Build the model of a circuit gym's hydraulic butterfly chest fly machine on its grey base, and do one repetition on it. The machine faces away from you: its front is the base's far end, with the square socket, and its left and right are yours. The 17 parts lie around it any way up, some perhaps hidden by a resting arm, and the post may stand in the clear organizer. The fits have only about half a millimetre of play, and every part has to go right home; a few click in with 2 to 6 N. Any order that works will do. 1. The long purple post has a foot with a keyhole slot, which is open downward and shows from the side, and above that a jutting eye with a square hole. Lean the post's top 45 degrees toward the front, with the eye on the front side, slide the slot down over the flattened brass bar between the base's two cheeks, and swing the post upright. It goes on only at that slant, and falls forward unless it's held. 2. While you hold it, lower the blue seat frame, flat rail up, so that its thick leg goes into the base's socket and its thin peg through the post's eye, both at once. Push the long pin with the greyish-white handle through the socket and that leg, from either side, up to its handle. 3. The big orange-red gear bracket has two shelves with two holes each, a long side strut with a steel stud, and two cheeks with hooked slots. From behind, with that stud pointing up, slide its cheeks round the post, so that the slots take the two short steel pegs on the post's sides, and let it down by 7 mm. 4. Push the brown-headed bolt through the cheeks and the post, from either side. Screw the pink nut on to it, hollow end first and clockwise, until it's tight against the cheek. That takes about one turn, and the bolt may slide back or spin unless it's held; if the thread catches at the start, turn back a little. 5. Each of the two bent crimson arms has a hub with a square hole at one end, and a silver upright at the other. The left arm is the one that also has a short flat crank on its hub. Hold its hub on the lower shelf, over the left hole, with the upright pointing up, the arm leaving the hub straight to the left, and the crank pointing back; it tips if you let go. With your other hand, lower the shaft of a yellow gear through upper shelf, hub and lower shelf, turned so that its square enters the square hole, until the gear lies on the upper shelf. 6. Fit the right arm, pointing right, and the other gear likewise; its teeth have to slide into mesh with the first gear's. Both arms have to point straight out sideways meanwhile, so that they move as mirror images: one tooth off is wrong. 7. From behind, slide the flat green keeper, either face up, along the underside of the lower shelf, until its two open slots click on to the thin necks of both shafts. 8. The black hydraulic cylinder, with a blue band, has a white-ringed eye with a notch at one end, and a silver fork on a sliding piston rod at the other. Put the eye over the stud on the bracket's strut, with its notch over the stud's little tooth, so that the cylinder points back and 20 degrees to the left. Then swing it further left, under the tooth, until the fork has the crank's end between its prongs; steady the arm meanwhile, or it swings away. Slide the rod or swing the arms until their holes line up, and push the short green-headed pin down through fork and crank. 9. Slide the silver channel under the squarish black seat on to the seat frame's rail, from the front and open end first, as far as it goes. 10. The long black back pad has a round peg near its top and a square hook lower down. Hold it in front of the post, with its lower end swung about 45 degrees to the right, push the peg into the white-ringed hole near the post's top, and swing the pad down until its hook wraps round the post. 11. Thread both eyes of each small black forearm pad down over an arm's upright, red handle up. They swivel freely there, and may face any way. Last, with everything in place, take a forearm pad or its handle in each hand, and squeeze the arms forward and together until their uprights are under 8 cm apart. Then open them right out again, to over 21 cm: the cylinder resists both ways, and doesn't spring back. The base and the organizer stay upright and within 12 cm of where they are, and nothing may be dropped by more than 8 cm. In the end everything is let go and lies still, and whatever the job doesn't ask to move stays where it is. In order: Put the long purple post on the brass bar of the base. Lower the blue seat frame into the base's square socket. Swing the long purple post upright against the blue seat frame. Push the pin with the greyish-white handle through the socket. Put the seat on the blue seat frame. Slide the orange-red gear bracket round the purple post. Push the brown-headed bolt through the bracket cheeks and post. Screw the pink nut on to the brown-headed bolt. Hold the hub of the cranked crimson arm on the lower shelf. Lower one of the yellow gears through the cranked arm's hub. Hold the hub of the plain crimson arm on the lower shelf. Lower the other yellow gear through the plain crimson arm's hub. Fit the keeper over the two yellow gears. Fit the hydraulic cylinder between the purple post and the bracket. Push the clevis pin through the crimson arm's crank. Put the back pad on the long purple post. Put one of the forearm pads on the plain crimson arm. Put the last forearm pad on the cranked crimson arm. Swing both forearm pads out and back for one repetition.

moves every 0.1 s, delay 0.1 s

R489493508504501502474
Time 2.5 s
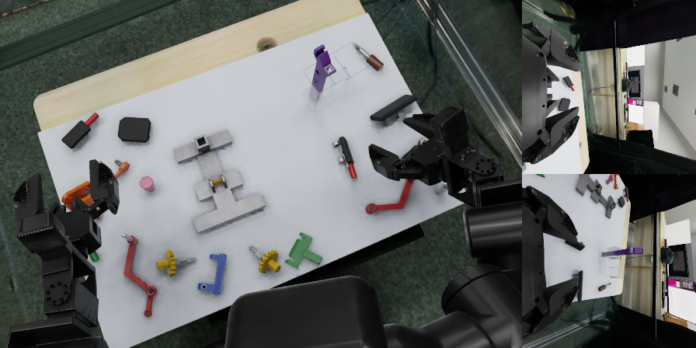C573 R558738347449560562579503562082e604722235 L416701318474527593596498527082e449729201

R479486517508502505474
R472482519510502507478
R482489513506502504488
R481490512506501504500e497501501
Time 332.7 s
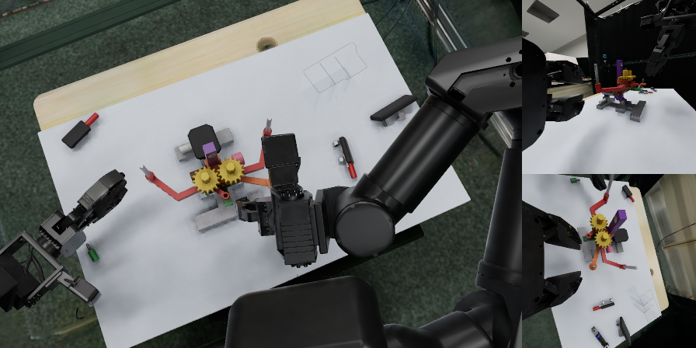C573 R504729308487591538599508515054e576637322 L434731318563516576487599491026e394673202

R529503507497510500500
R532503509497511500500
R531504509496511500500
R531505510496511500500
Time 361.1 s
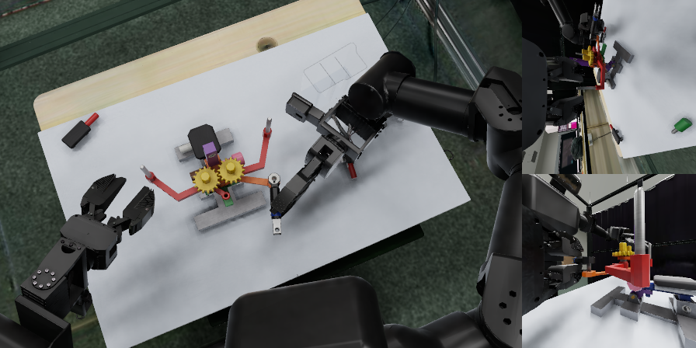C573 R503731300434499425499600499018e592678318 L443718311531552580407500536035e394659183

hold
hold
hold
R500503500
R500505500
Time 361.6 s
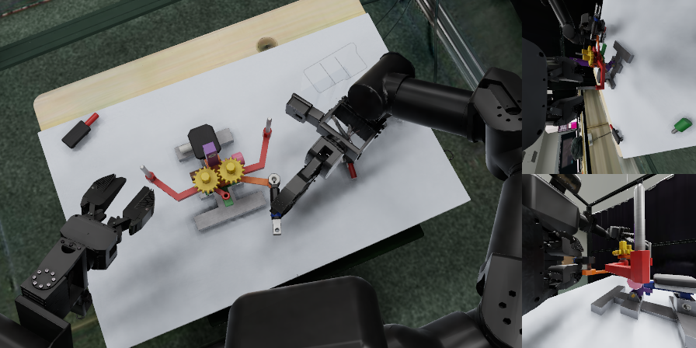C573 R503731300434499425499600499018e592678318 L443718311531552580407500536035e394659183

R500506500501499500490
R500506500
R500505500
R500505500
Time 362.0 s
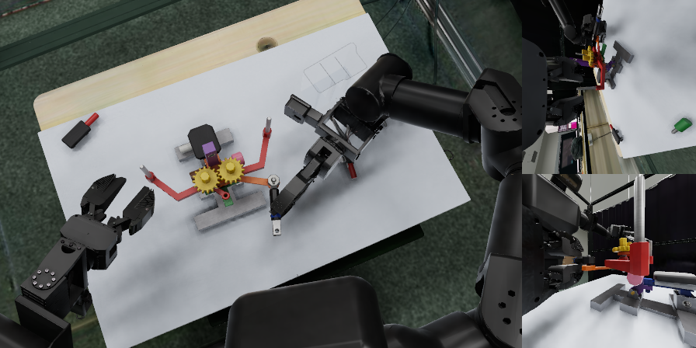C573 R503734300435499424499600500018e591679318 L443718311531552580407500536035e394659183

R500503500
hold
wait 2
R496500500500508500490 L505508511499500500494
R491500501500516500490 L511515521498499501494
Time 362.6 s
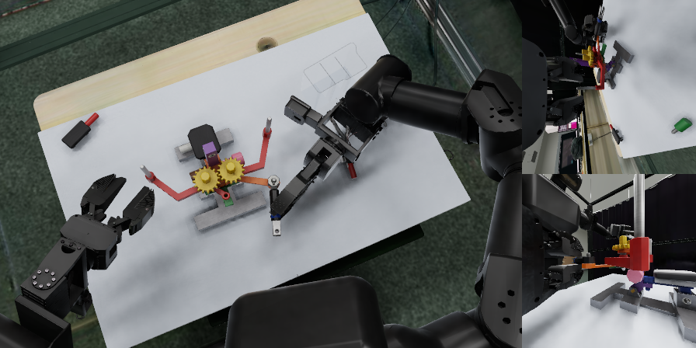C573 R503734301433499426499600500018e592680317 L443718312531552580407500536035e394660185

R491501501500518500490 L511514519
R490500500499518500490 L507509514
R491499500499518500490 L501506507500500500469
R491499501500517500490 L500503502500500500470
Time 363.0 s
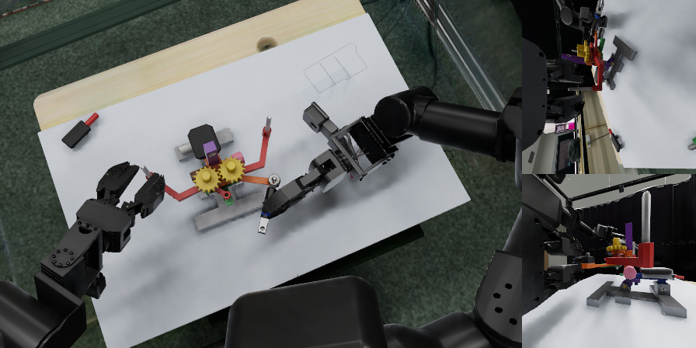C573 R498735302415499447500600499018e606681311 L446723319530553579406501535025e393664194

R492499501499517501490 L500501504500503500480
R491499502499518501490 L500500508500507500492
R492499502499518500490 L500500506500505501492
R492499503499517500490 L499500503500501501492
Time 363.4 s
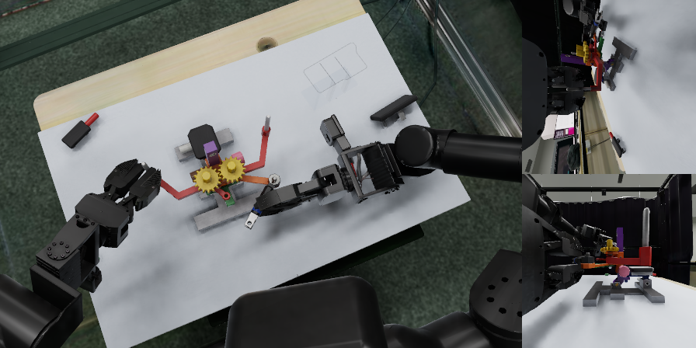C573 R494735304404498471499600499018e616681304 L447723320535553577409501540009e392664195

R492499503499517500490
R493499504499518500490
R494499504498517501490
R495499502498514501490
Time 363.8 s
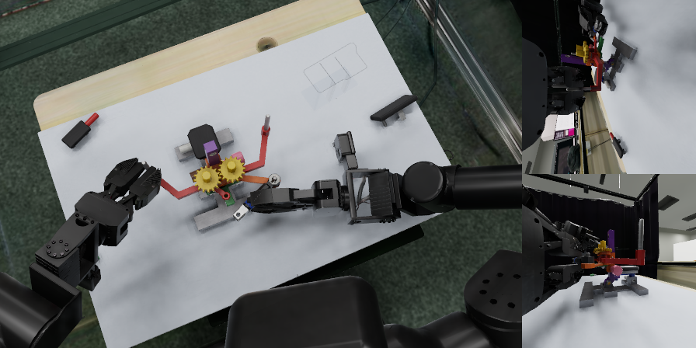C573 R491734308400498498498600499018e622681298 L447723321535553577409501541009e392664196

R496499501499511500490
R497499502499510500490
R497499503499510501490
R496499503499510501490
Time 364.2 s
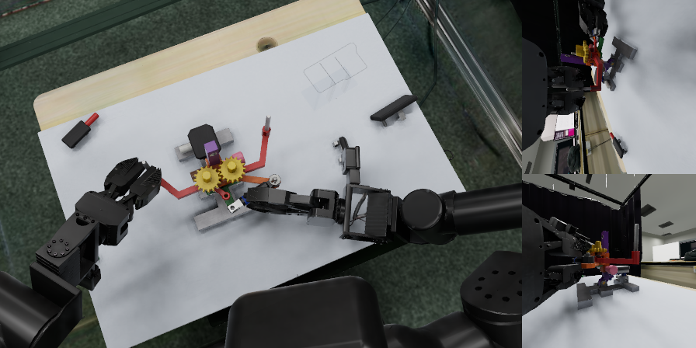C573 R490734310401497515497600499018e623684296 L447723321535553577409501541009e392665196

R497499501499508500490
R499499499499503500490
R499499498
hold
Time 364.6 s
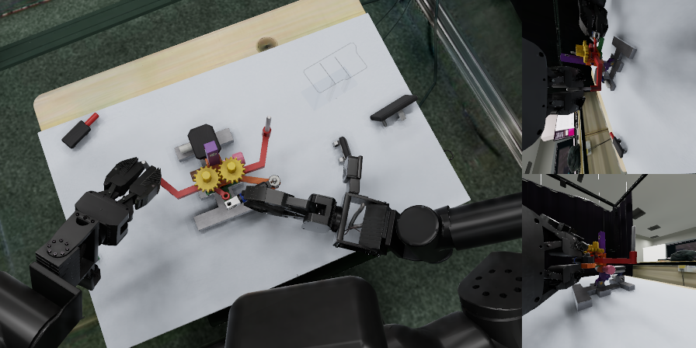C573 R489734311403497524497600498018e622687294 L447723321535553577409501541009e392665196

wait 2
R500499500498501502490
R500497500497501504490
R499498501499503503490
R499500502500506501490
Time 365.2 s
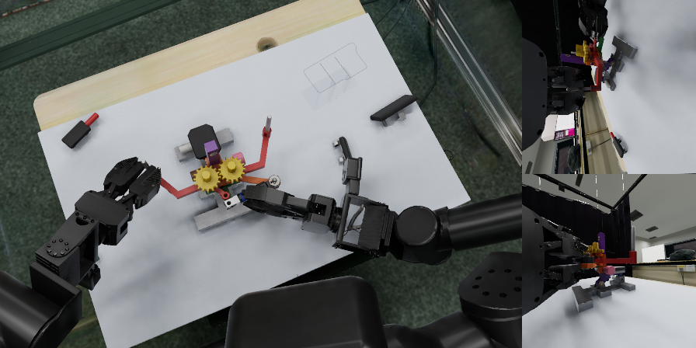C573 R489734311403495526494600496018e622688294 L447723321535553577409500541009e392665196

R499500502499507500490
R499500503499506500490
R499499503499504500490
R499499502
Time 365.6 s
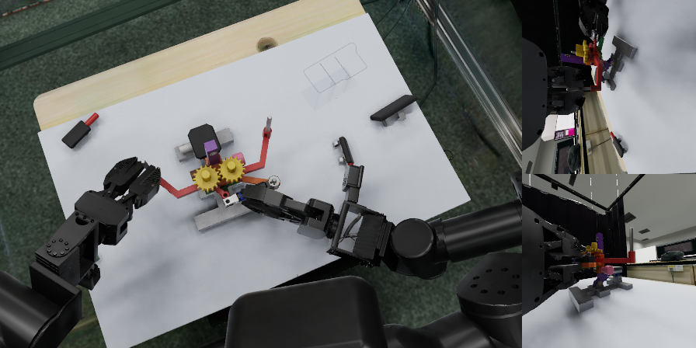C573 R488734311406495533493600496018e621690293 L447723321535553577409500541009e392665196

R500499502
R500499502
R500499502
R500499502
R500499502
R500499502
R500499502
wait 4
R500500499501497500490 L500500500
R501500497500494500490 L500500501500502500492
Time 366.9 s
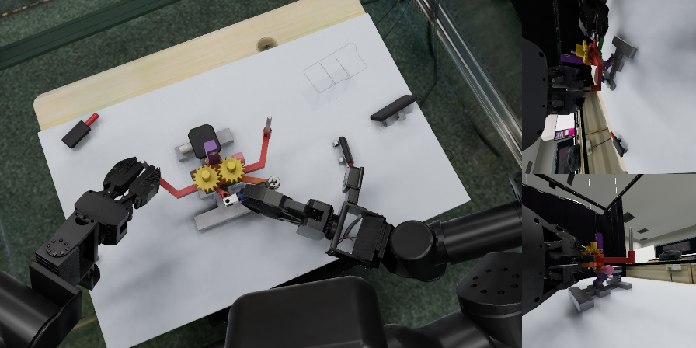C573 R488734311406495533493600496018e621691293 L446723321535553577409500541009e392665196

R500500499500498500490
R499500501500504500490 L500499502
R498500502500506500490
R499500502500506500490
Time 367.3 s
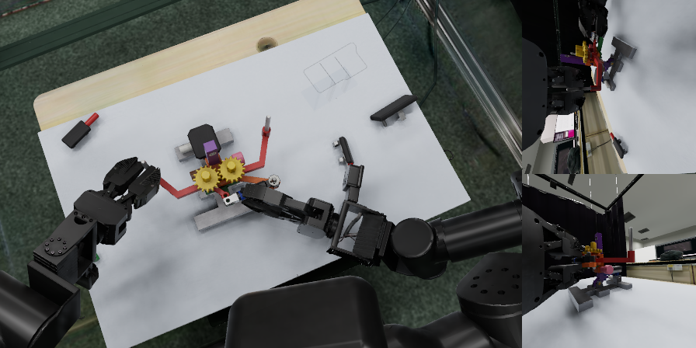C573 R488734312406495534493600496018e621691293 L447723321536553576409501542009e392665196

R499500501500503500490
hold
hold
hold
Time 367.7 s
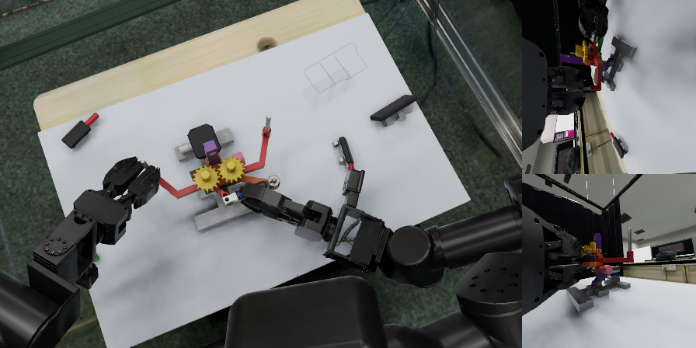C573 R488734312407495538493600496018e620693293 L446723321536554576409500542009e392665196

R499500502500503500490
R499500504500506500490
R499500504500507499490
R499500505500507499490
R500500504500504500490
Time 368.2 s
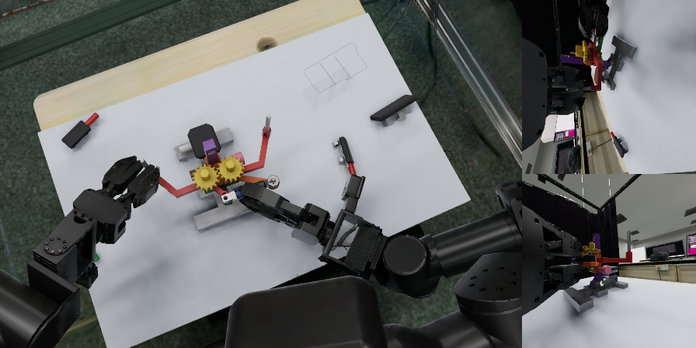C573 R488734313411495544493600496018e618695292 L446723322536553577409500542009e392665196

R500500503
R500500502
R500500502
R500500502
R500500502
R500500502
R500500502
R500500502
R500500502
R500500502
R500500502
R500500502
R500500504500504500490
R500500506500507500490
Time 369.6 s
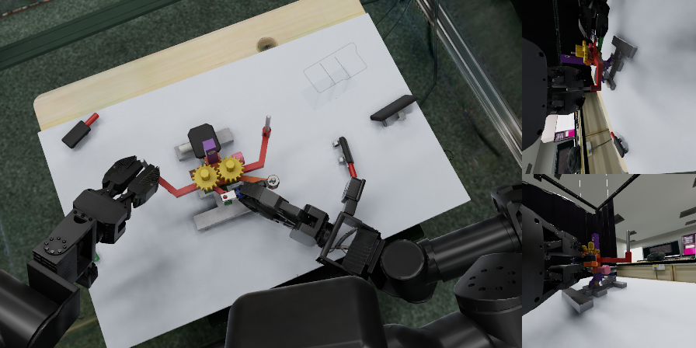C573 R488734313412495547493600496018e617697291 L446723322536553577409500542009e392665196

R500500505500505499490
R500500504
R500500503
R500500502
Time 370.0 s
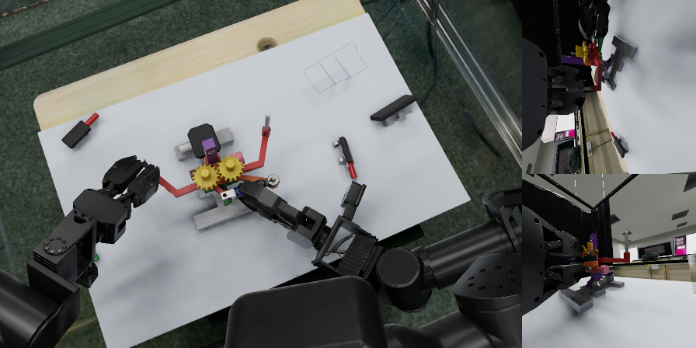C573 R488734314414496552493600496018e616700290 L446723322536553577409500542009e392665196

R500500502
R500500502
R500500502
R500500502
R500500502
R500500502
R500500502
R500500502
R500500502
R500500501500500500514
R500500500500500500511
R500500500500500500508
R500500498 L498500501
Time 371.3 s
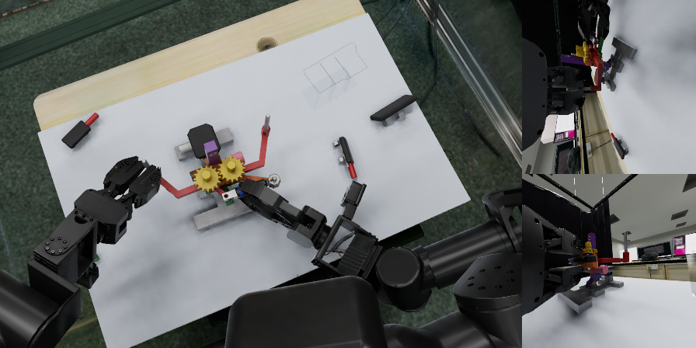C573 R488734315415496552493600496026e616700290 L447723321536553576410500543009e392665196

L498500501500499500522
L498499501500500500522
R500500498 L497499500500500501517
R500500498 L495497502501499501507
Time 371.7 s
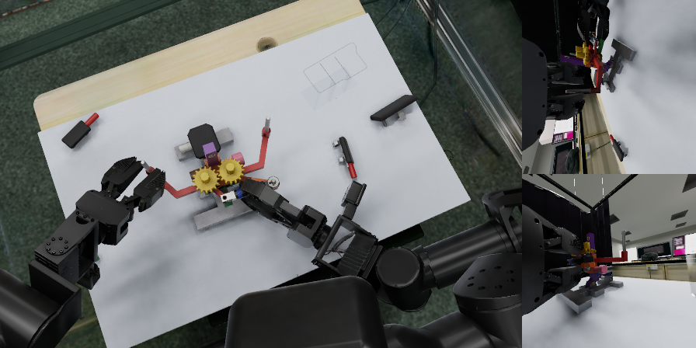C573 R488734315415496552493600496027e616700290 L448724321537554576410501543022e392665196

L495496503
L495496503
L495496503
L495496502
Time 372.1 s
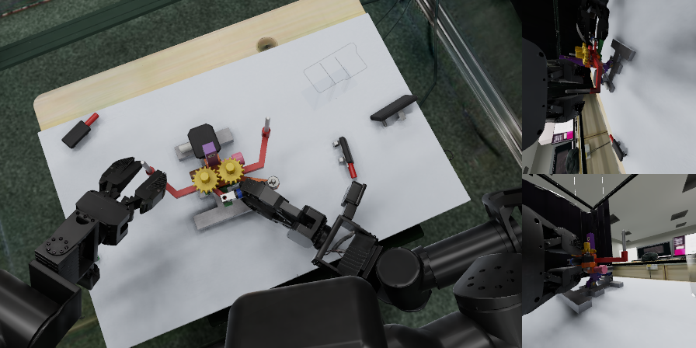C573 R488734315415496552493600496027e616700290 L447724321537554576410501543028e392665196

L497497502
L498497502
L499497502
L499497502
L499497502
L499497502
L499498502
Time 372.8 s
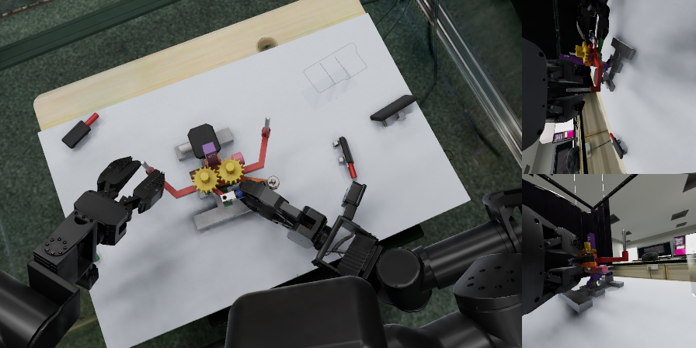C573 R488734314415496552493600496027e616700290 L447723321536554576410501543028e392664196

L499498501
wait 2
R508500495 L495494494
R515500490 L492489486
R519503487 L490487483
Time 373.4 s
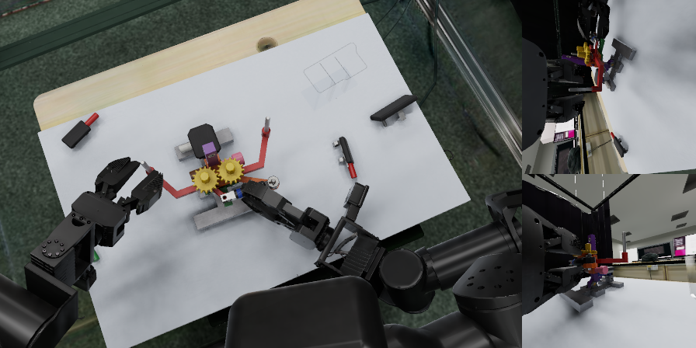C573 R490733313415496552493600497027e617699290 L446722319536554576410500543028e393663194

R519502488 L490487482
R520503488 L488498485493496498512
R520502488 L486509488487493496512
R512502493 L486511491485493497509
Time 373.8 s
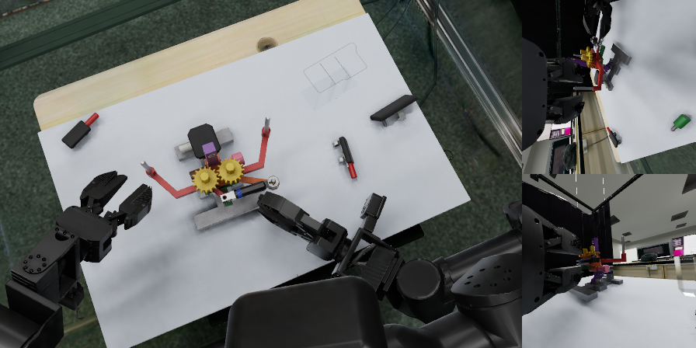C573 R498734308415496552493600497027e622695287 L442720312535558574408506539034e393660188

R503501498 L485511492485492497500
L486509493486491497500
L485511492486491497500
L486511492486491497500
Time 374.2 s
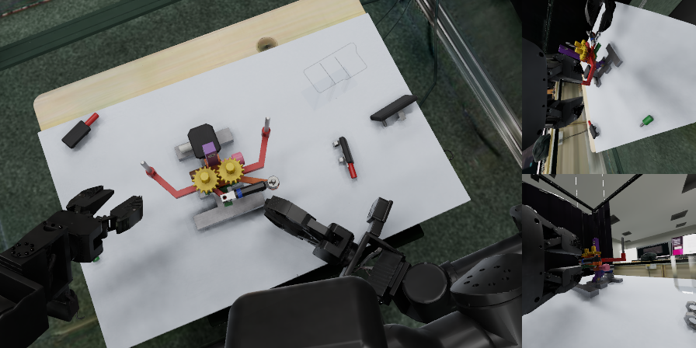C573 R500734307415496552493600496027e624694286 L436725308530572563405518525040e393660192

L485511491485490498500
L486511491486490499500
L486511492486490499500
L487513490486489499500
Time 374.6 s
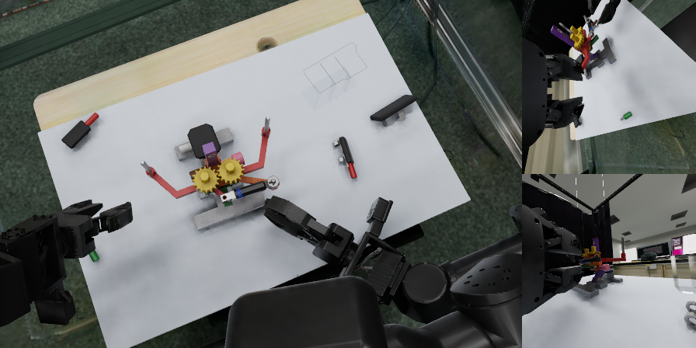C573 R500734307415496552493600496027e624694286 L430730303523583550403524505040e392660198

L487514490486489499500
L487515489486489499500
L486514490486488500500
L487515489486488501500
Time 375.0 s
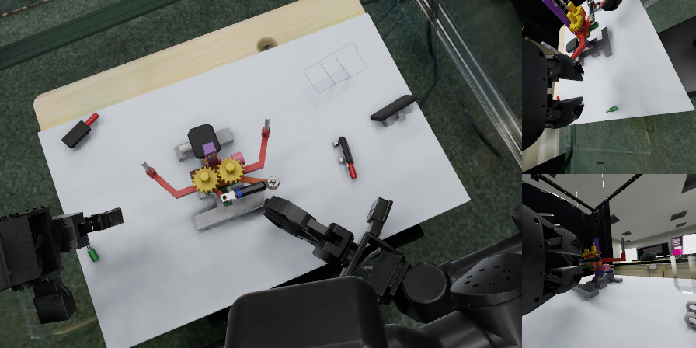C573 R500734307415496552493600496027e624694286 L424736299516592535404523484040e392661204

L488515489487488501500
L487514489488487501500
L486514489488487502500
L492509494492493501500e501508507
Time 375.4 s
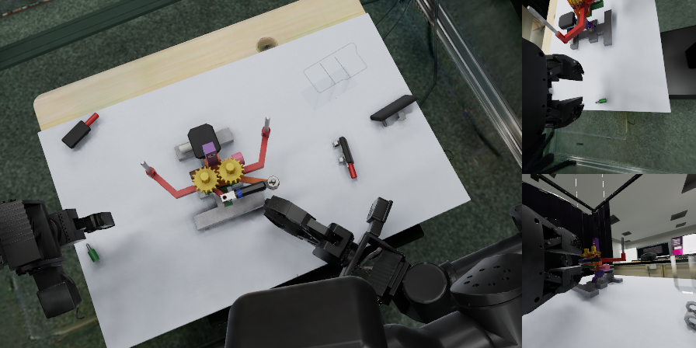C573 R500734307415496552493600496027e624694286 L419741295510597522408518465040e392662208

L495508495493494501500e501508506
L493509494493492502500
L493510494493492502500
L496507495495496501500
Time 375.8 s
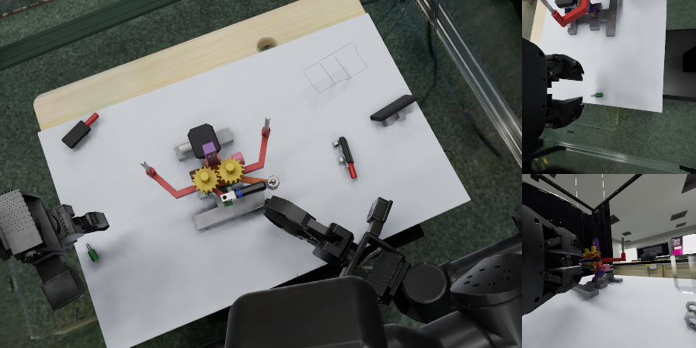C573 R500734307415496552493600496027e624694286 L415744292505599512412510453040e392665210

L497506496496497501500
L496506495496496501500
L496506496496495501500
L496505496496496502500
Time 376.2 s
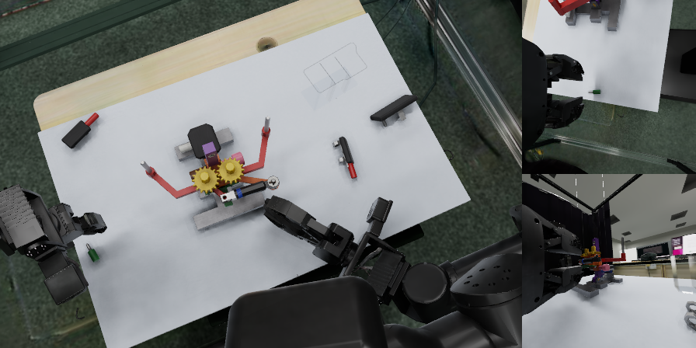C573 R500734307415496552493600496027e624694286 L413746290503600505416505446040e393665212

L497505496496496501500
L497505496497497501500
L497504497498498501500
L498504497498498501500
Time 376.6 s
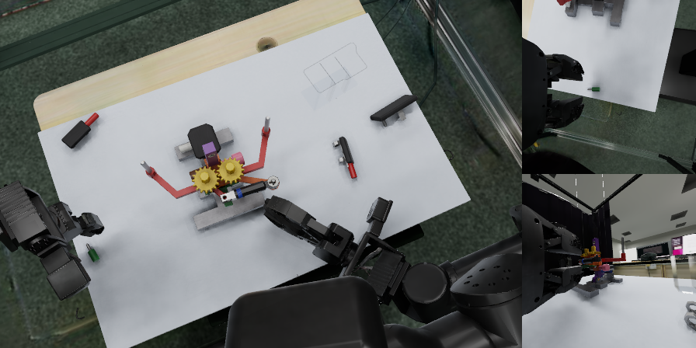C573 R500734307415496552493600496027e624694286 L411747289501600501418501442040e393666213

L499503498
L500503498
L500502498
L500502498
